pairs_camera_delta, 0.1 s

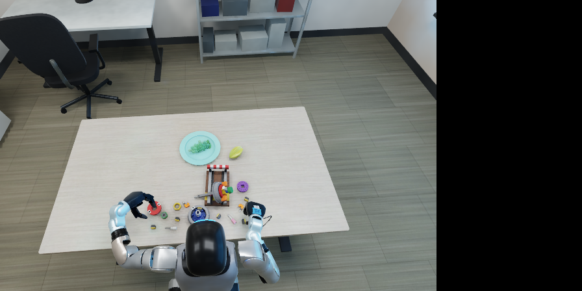R 138 349 1159, -58 51 64, 1 -78 63, 33, tips -55 61 113, -52 101 120, -62 49 36. L -311 298 1093, 51 71 49, 51 -71 49, 46, tips 4 54 125, 5 109 132, 42 42 54. Camera 1215, -1 -56 -83

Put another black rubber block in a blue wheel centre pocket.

R: position x=-3 y=+9 z=+6 rotation rx=-0.8 ry=+0.8 rz=-0.6 grip=+6 thumb thumb_x=+0 thumb_y=+0 thumb_z=+0 index index_x=+0 index_y=-1 index_z=+0 | L: position x=+0 y=+0 z=+0 grip=+5 thumb thumb_x=+0 thumb_y=+0 thumb_z=+0 index index_x=+0 index_y=+0 index_z=+0
